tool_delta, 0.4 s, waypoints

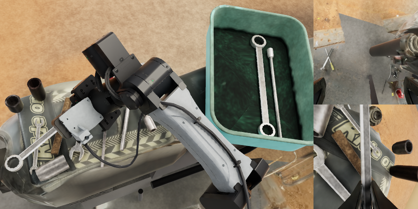R -103 579 267, -67 74 -3, -63 -55 55, 12. L -410 583 119, -13 89 44, 97 1 25, 98. Camera 752, 12 88 46, 99 -13 0

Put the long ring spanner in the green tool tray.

R503512449489497501488 L500500500500500500500
